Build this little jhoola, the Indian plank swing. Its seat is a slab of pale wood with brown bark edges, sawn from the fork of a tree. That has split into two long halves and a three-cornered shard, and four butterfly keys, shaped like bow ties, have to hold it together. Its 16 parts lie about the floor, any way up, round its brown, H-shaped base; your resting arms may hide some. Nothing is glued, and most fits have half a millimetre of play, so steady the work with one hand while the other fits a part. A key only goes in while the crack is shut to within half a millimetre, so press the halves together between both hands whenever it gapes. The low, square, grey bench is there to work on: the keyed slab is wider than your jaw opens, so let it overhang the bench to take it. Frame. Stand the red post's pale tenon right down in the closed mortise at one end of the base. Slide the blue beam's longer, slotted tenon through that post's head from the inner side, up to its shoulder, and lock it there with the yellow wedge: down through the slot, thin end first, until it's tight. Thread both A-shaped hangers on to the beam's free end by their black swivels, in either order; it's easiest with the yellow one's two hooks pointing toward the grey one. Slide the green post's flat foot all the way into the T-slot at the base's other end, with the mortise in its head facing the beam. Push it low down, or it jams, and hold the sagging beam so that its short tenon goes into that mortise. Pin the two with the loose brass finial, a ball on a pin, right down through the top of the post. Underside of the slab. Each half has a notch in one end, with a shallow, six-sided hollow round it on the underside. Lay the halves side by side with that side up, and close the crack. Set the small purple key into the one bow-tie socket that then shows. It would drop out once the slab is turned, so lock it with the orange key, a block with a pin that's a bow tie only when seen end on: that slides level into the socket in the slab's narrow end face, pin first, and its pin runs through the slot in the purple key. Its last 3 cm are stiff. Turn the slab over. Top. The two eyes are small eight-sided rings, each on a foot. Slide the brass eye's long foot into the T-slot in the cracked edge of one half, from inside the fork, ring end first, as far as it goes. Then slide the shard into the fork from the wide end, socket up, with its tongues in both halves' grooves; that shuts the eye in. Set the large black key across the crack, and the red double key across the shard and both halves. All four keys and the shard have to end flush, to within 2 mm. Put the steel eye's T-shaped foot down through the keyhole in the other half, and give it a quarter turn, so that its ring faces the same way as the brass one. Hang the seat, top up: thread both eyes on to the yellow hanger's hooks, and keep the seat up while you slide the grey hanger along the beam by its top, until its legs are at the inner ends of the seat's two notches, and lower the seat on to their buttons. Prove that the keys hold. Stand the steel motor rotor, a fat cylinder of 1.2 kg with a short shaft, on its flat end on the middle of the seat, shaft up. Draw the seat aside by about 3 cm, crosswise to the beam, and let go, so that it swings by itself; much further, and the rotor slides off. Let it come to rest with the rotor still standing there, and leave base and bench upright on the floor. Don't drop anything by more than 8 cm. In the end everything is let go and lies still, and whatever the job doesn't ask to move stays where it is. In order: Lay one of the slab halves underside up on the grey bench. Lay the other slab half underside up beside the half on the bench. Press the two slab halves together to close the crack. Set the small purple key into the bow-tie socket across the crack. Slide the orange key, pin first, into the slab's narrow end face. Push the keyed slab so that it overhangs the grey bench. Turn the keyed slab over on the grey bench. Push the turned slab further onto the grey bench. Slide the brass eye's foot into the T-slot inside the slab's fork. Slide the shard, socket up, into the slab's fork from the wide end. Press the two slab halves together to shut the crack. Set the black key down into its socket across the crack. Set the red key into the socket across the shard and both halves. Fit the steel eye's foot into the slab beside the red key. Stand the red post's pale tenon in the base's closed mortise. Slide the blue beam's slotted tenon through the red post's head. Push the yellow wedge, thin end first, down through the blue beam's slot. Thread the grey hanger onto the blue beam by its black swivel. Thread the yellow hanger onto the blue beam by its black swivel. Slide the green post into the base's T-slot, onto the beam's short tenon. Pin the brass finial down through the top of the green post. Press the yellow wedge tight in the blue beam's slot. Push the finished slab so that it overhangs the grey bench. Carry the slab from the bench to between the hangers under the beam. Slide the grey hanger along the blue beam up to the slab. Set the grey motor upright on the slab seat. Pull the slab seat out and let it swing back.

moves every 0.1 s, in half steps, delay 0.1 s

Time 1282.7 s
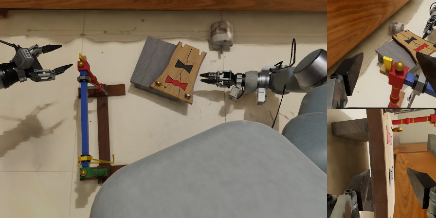C578 R536770343402518513483402507050e602670308 L427706339578538549553501415069e381641220

R504514501497504503500e497528473
R505506504e505514481
R505502508
R502500505
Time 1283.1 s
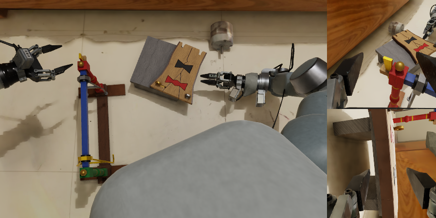C578 R537772343402516515485401509050e601674305 L427706339578538549553501415069e381641220

hold
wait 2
R481502506
R465504508
R456502509
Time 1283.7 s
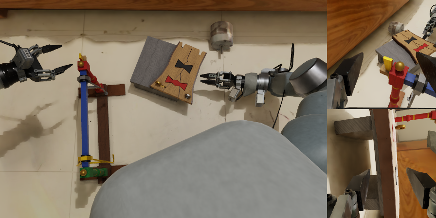C578 R535773343402517515485402509050e600674305 L427706339578538549553501415069e381641220

R458502510
R462504509
R465502508e498506495
R476500508e503504491
